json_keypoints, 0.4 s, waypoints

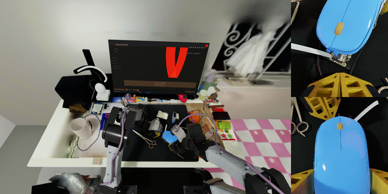R 252 -93 53, 42 45 -78, 71 -70 -2, 61. L 308 -4 20, -23 -77 -59, -96 28 0, 0. Camera -52 77 812, 64 0 -77, 0 -100 1
{"right": {"points": [201.3, -147.7, 147.0, 223.1, -64.6, 53.9, 281.0, -121.8, 51.9]}, "left": {"points": [335.6, 89.1, 90.8, 298.8, -1.0, 19.9, 318.0, -6.7, 20.0]}}

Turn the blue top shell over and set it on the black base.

{"right": {"points": [203.0, -148.1, 148.0, 228.4, -67.3, 55.0, 282.1, -120.4, 54.3]}, "left": {"points": [335.3, 89.1, 90.0, 298.5, 1.2, 16.4, 317.7, -4.5, 16.3]}}
